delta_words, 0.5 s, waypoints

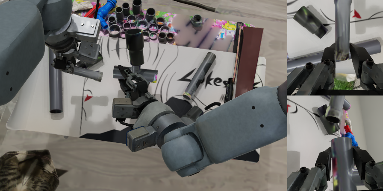R -58 964 398, -48 42 77, 7 -86 51, 33. L -175 937 401, 0 100 1, -17 1 -99, 21. Camera 1043, 0 94 33, 100 0 0

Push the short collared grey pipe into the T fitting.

R right 0 close 33 L right 17 down 3 away 9 ccw 3 tipleft 1 close 21
